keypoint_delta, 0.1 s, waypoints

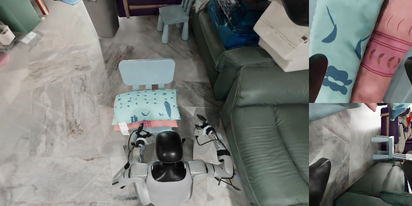R 257 1014 495, -47 34 81, 2 -92 40, 78. L -85 993 430, 18 27 95, 37 87 -32, 77. Camera 1418, -2 85 53, 100 3 0

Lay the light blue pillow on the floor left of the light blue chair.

R501490507500493507494489496 L516494502499499502497499500
